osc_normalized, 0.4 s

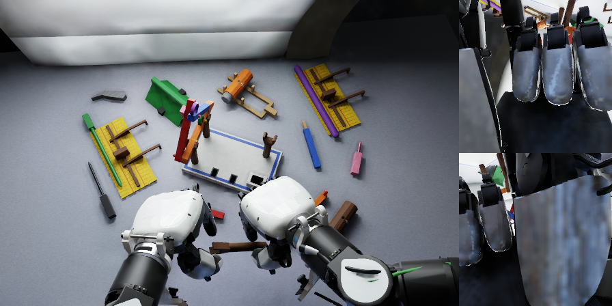R 275 -7 96, -23 46 -86, -96 -24 13, 13, tips 24 92 78, 27 57 84, 23 74 8, 40 72 -2, 58 70 -13. L 275 59 126, -2 -79 -61, 98 11 -18, 32, tips 35 -100 69, 36 -47 77, 15 -76 6, 30 -74 -6, 46 -72 -18. Camera 166 40 744, 40 -2 -92, -6 -100 0

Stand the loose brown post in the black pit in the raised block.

[0.000, 0.000, 0.000, 0.000, 0.000, 0.000, 1.00, 0.000, 0.000, 0.000, 0.000, 0.000, 0.000, 0.000, 0.000, 0.000, 0.000, 0.000, 0.000, 0.000, 0.000, 0.000, -0.005, -0.047, -0.041, -0.002, 0.002, -0.004, 0.41, 0.000, 0.000, 0.000, 0.000, 0.000, 0.000, 0.000, 0.000, 0.000, 0.000, 0.000, 0.000, 0.000, 0.000, 0.000]
